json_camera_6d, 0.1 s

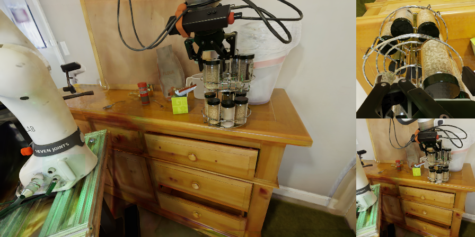R 109 -157 473, 27 66 70, -87 -15 47, 70. Camera 300, -10 -88 -46
{"arm": {"position": [0.109, -0.157, 0.473], "rotation": [-0.418, 0.737, -0.531, -0.869, -0.152, 0.471], "gripper": 0.070}}

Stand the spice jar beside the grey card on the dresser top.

{"arm": {"position": [0.107, -0.159, 0.472], "rotation": [-0.415, 0.742, -0.527, -0.869, -0.152, 0.470], "gripper": 0.071}}
